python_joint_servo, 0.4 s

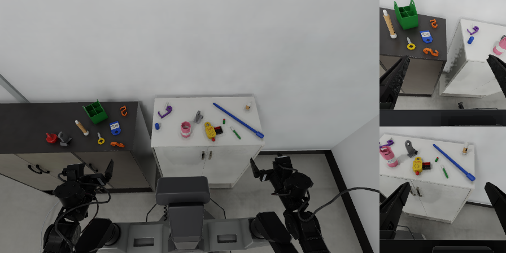R joints 2 42 -34 6 6 -3, 205 -309 236, 94 14 -30, 15 -99 1, 106. L joints -7 42 -34 8 4 -11, 206 319 235, 95 -4 -32, 1 -99 16, 106. Camera -81 -7 958, 52 -3 -86, -4 -100 1
right.servo_j([0.034, 0.734, -0.593, 0.112, 0.099, -0.059])
right.gripper.move(0.106)
left.servo_j([-0.116, 0.731, -0.587, 0.133, 0.064, -0.196])
left.gripper.move(0.106)

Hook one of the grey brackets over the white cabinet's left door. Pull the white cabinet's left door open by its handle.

right.servo_j([0.051, 1.040, -0.762, 0.128, 0.150, -0.101])
right.gripper.move(0.097)
left.servo_j([-0.222, 0.991, -0.737, 0.155, 0.113, -0.236])
left.gripper.move(0.098)
